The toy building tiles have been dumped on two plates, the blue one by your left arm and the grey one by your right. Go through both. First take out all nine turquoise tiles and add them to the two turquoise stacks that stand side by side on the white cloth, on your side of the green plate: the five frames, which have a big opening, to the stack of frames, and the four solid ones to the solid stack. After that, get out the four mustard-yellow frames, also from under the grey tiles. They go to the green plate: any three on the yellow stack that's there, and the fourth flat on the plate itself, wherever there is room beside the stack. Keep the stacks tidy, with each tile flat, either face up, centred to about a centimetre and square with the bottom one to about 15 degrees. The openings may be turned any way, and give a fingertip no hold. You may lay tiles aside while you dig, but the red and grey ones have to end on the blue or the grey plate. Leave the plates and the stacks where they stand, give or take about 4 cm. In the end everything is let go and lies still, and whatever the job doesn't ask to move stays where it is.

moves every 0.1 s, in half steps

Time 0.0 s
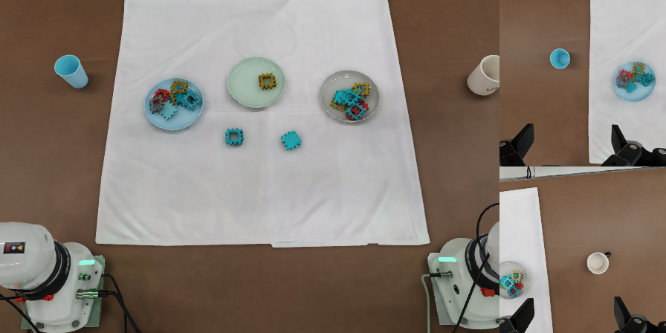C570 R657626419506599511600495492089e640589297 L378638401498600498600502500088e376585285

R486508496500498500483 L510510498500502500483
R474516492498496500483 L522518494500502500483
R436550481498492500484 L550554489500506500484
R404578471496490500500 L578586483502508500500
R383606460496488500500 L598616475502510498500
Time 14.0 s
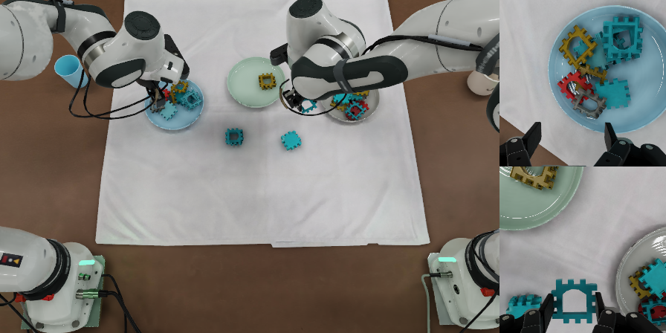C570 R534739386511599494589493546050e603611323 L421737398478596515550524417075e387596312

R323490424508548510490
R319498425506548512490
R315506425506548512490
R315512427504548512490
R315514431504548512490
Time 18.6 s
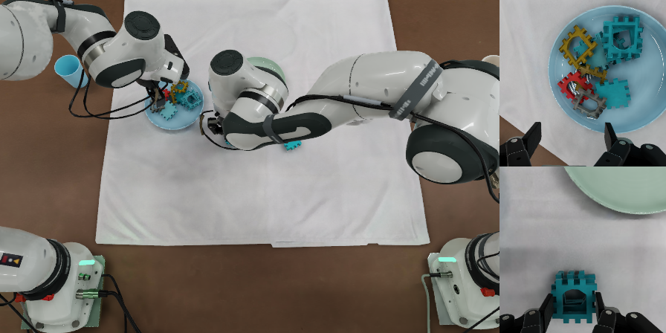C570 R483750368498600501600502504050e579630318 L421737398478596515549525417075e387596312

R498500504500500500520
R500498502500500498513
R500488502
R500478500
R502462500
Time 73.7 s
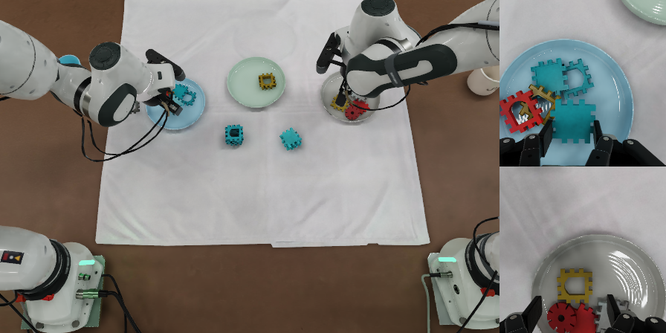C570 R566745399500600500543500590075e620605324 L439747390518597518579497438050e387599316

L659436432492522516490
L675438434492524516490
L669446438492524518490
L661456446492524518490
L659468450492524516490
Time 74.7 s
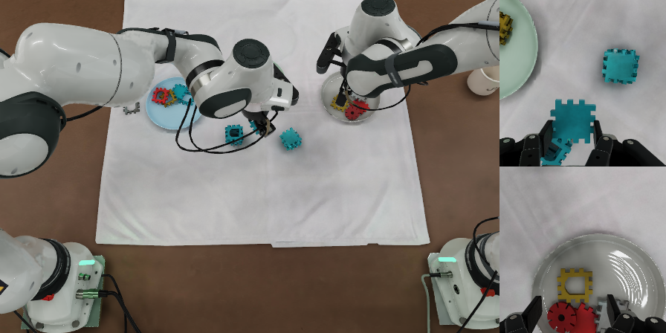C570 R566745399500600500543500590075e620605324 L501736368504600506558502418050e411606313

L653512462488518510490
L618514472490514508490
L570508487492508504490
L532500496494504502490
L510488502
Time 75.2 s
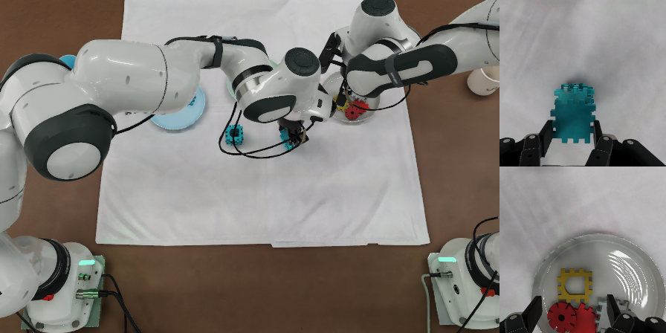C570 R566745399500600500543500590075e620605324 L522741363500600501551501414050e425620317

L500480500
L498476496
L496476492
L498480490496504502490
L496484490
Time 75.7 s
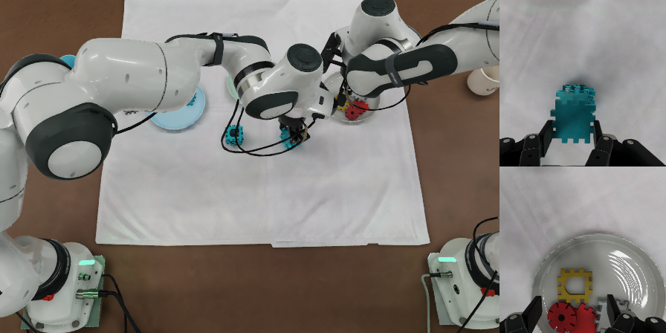C570 R566745399500600500543500590075e620605324 L523739363500600500551501414050e425621317

L496488494
L496494496
L496498498
L496500498
L496502498
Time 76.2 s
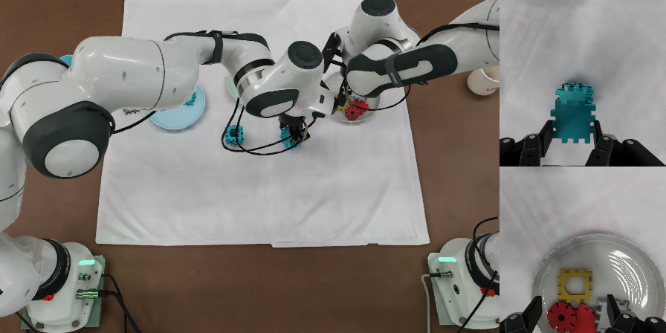C570 R566745399500600500543500590075e620605324 L523738363499600500550500413050e424620318

L496502496
L496502496
L496502498
L498500498
hold
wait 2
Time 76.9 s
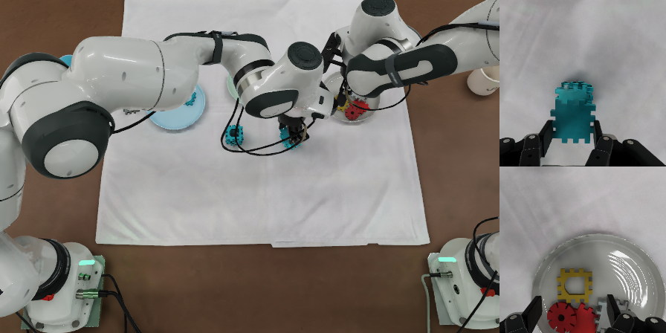C570 R566745399500600500543500590075e620605324 L522738363499600500550500413050e424620318

hold
hold
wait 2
L510516506500500496490
L518530514
L516544512
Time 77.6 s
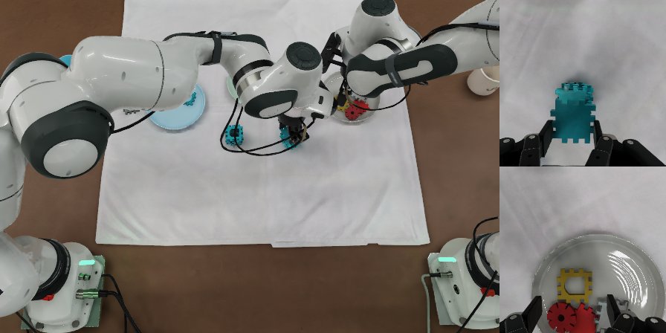C570 R566745399500600500543500590075e620605324 L522739363500600500550500413050e424620318

L514556512
L514556510
L514552512
L514536512
L514522514
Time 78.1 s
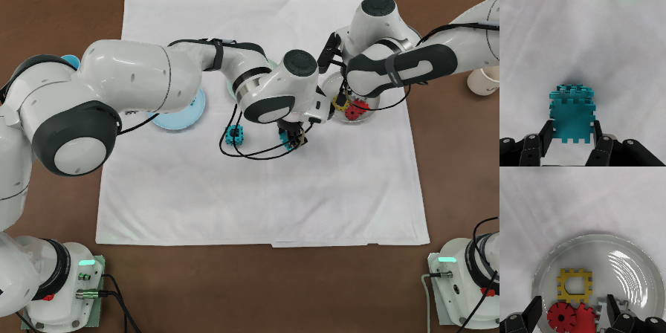C570 R566745399500600500543500590075e620605324 L522745362501600498550498414050e425623319

L514514514
L514510516
L514510516
L514510514
L512512510
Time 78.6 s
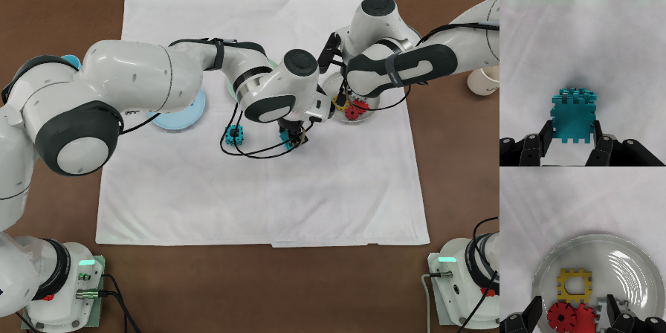C570 R566745399500600500543500590075e620605324 L523746364501600499550499413050e426624320

L510510504
L506508500502500500520
L502506500502500500520
L498500500502500500520
L496494500500500500512
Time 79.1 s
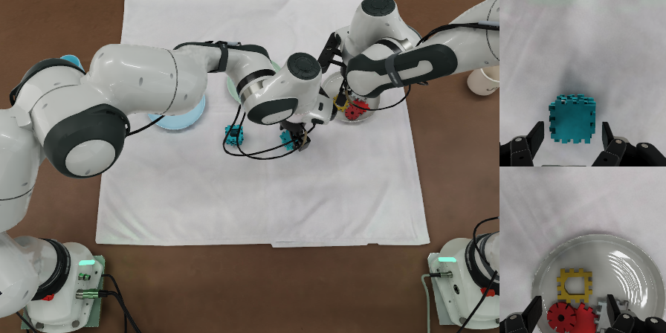C570 R566745399500600500543500590075e620605324 L524748364501600500549500413069e427626320

L496484500
L496474500
L494460498
L492446496
L470446500498504500505
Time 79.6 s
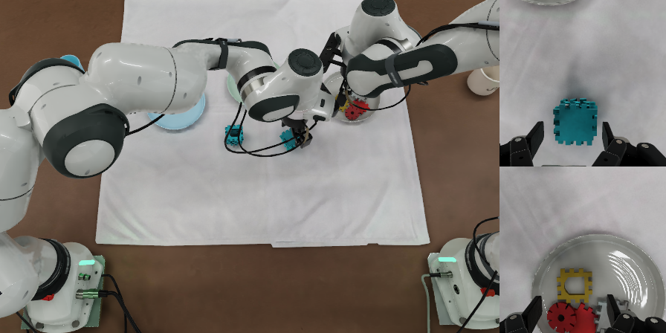C570 R566745399500600500543500590075e620605324 L526745366502600502549500413070e426625320

L448450503498508500505
L394458519498518498505
L346468532498526496500
L309474539500532492500
L289476541500534490500
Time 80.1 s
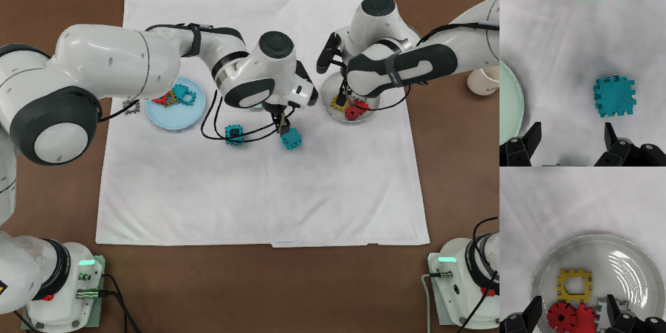C570 R566745399500600500543500590075e620605324 L510741377505600503535501406075e416617321

L284478533502534492500
L288480525502534492500
L296484521502534492500
L304486519502534492500
L308490519502534490500
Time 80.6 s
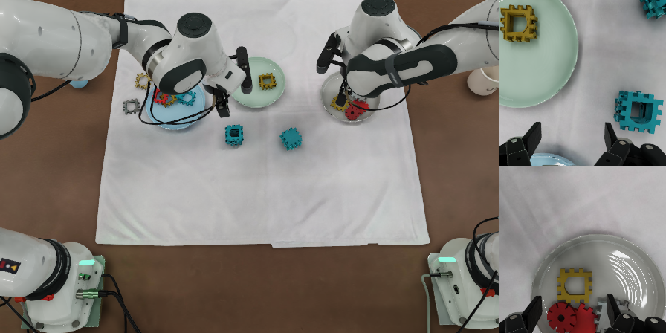C570 R566745399500600500543500590075e620605324 L474740391511599505511504401075e395606323

L312492521504534490500
L314496521504532490500
L316498523506532490500
L318502523506532490500
L322504525506532490500
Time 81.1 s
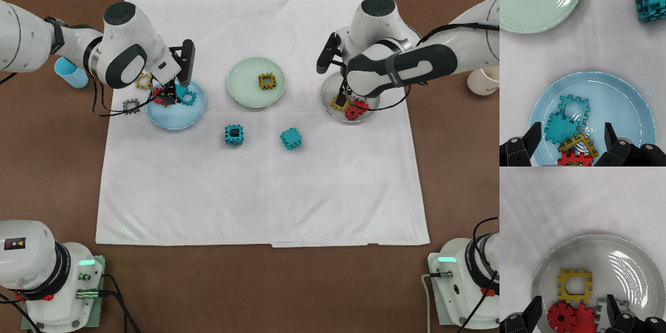C570 R566745399500600500543500590075e620605324 L443742402517598507489509401075e379603324

L358508514504524492500
L398510503504516492500
L454508487500508494500
L494506474498504494500
L512502470496500494500
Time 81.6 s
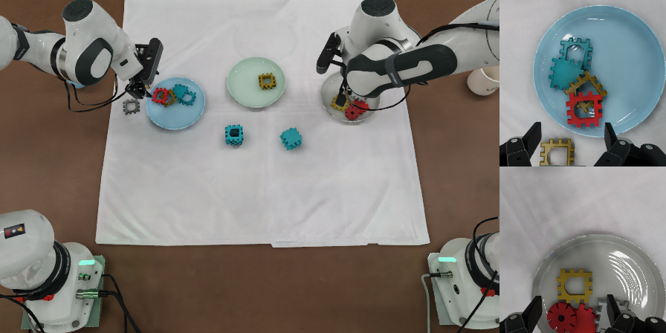C570 R566745399500600500543500590075e620605324 L422744408519598508476513404075e367604324

L514498472496498494500
L506496474498496496500
L502498476498496496500
L498498476
L494496480
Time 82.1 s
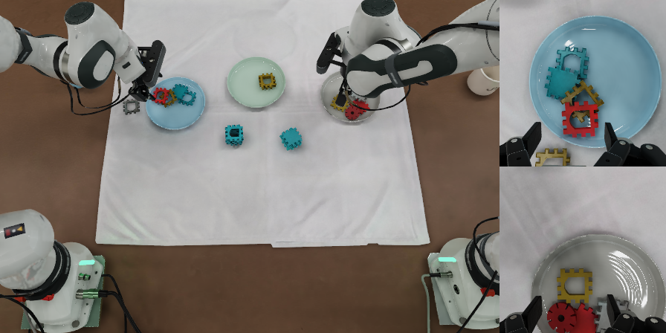C570 R566745399500600500543500590075e620605324 L424744405522597507477513404075e367604324

L492494488
L492492494
L494490498
L498492500
L500494500
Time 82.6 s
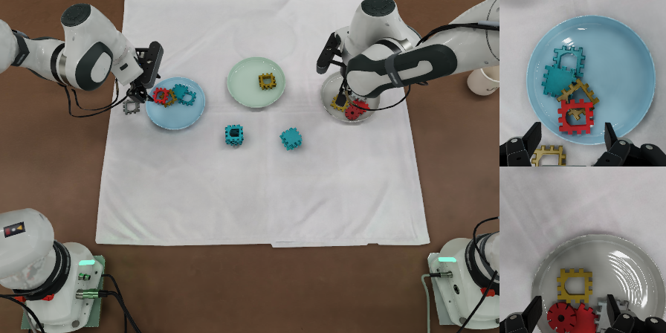C570 R566745399500600500543500590075e620605324 L423743404522597508477513403075e367602323

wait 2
L502504500
L502504500
L502504500
L502504502
L502504502
L502504502
hold
L510524502500490504490
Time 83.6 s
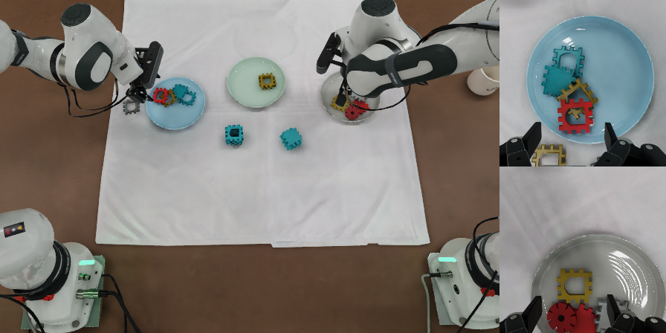C570 R566745399500600500543500590075e620605324 L423743404521597508477513403075e367602322

L516544502502482508490
L518554504504482508491
L520556508504490506500
L514548512504496502500
L506540518
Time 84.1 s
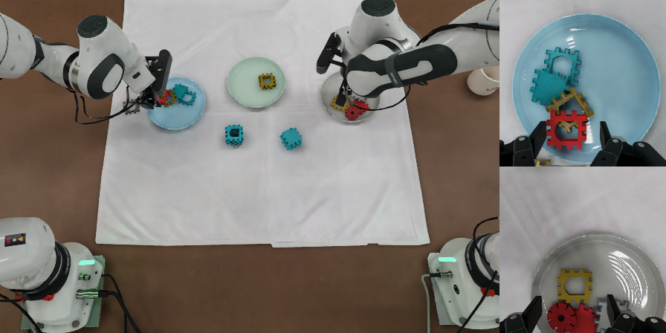C570 R566745399500600500543500590075e620605324 L426750402518598508483511402065e374604325

L498532524
L498528524
L502520520
L504514518
L504510516
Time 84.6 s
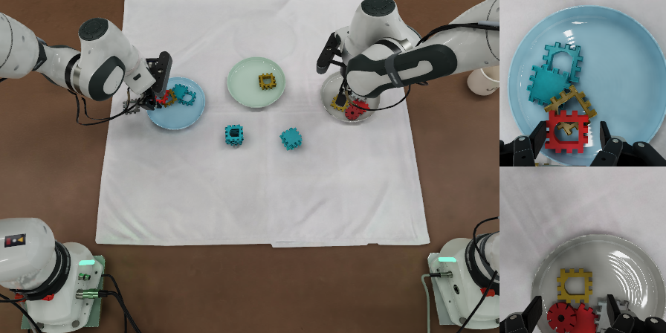C570 R566745399500600500543500590075e620605324 L426753403518598508484511402065e373606328

L502508516
L502508516
L502510516
L502508512504498502465
L502506508502500502465
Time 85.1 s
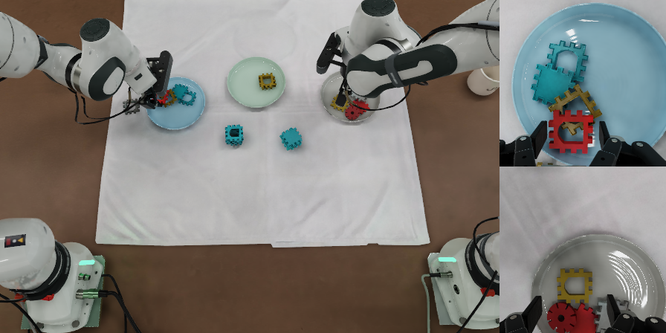C570 R566745399500600500543500590075e620605324 L426754404517598510485513402063e373607328

L502500504502500500467
L502492502500500500480
L500482500500500500480
L500468498500500500480
L500456496
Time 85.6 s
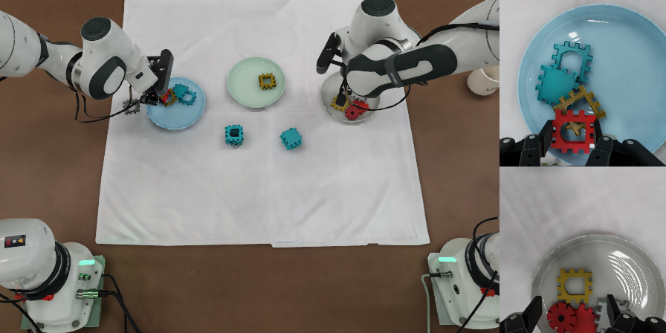C570 R566745399500600500543500590075e620605324 L426753406517598511485514402050e374607328

L498444494
L498446484496490502490
L498450476492480504490
L511460458486454504490
L523468442480432504490
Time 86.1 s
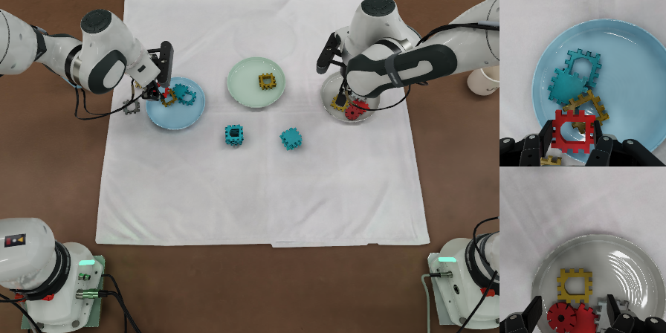C570 R566745399500600500543500590075e620605324 L428748406516598511498512401050e375605325

L533476432478416506490
L533482426476408508490
L531488426478406510490
L529492430480404510490
L525500432482404510490
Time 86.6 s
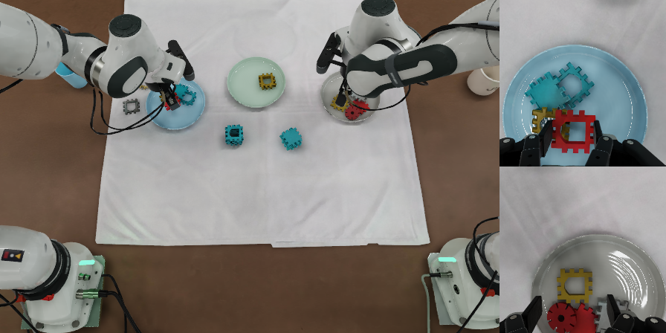C570 R566745399500600500543500590075e620605324 L437749396506600505553501415050e386603322

L525506434484402510490
L519508446488422508490
L515506458490440508490
L506514472492464504490
L498526482492480502490
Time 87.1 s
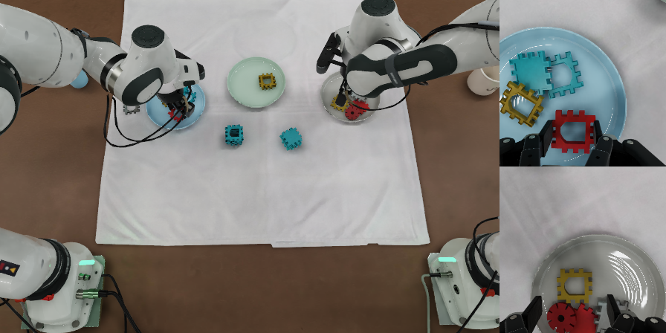C570 R566745399500600500543500590075e620605324 L441752389499600503583502444050e393603320

L496526488492490500490
L496526492494494498490
L500516494496494498490
L504506494496496496490
L504500494
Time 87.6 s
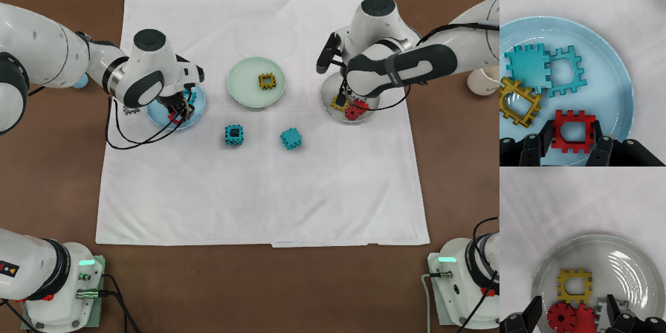C570 R566745399500600500543500590075e620605324 L440756389499600501584502446050e394605322

L504500494
L504500492496498498514
L504502492496498498510
L504498492496498498510
L502494494
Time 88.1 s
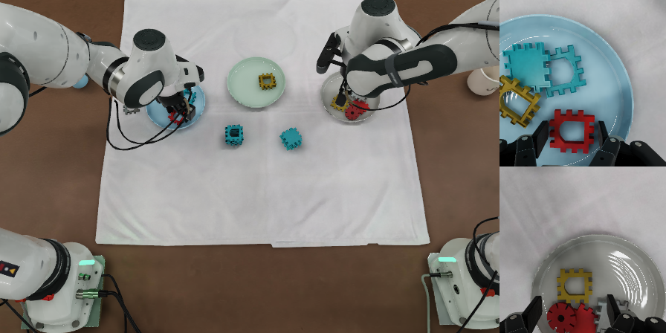C570 R566745399500600500543500590075e620605324 L440756388499600500585501448060e394605322

L500472496
L500452496
L492446502500512496515
L486442506502524494515
L466440522508548488514
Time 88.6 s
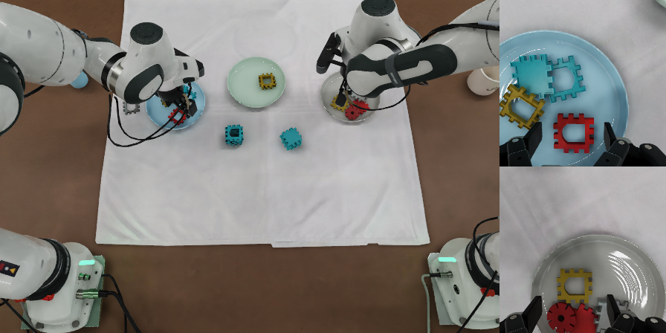C570 R566745399500600500543500590075e620605324 L441752391502600502582499443074e393603321

L448440535514568482500
L433450545520580480500
L425460547524586478500
L438474531522570484500
L456484517518554488500
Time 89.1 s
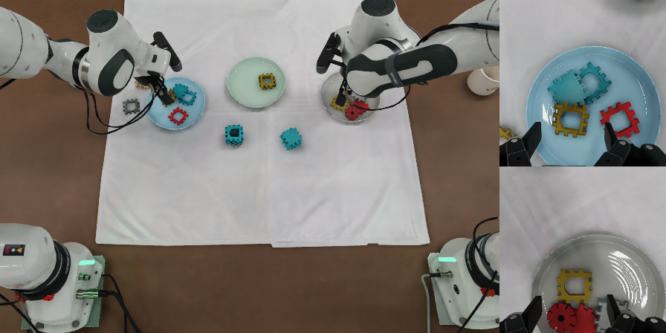C570 R566745399500600500543500590075e620605324 L430745402516598510549501413075e381601321

L482490500512534494500
L502494490506520496500
L512496486504512498500
L510496486502508498500
L504496488502508498500
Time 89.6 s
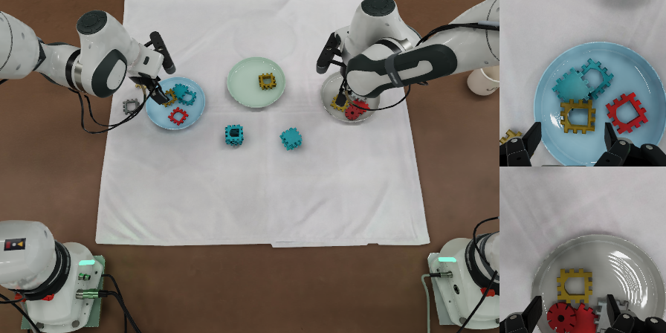C570 R566745399500600500543500590075e620605324 L429745403519598512541503409075e377601321

L500496488502506498500
L498496490
L496496492
L494494494
L496494498
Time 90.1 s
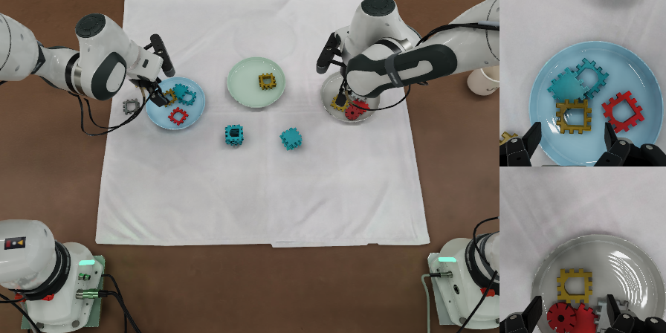C570 R566745399500600500543500590075e620605324 L429745402520597512539503408075e377601321

L498494498
L498494500
L500494498
L498494498
L498496498
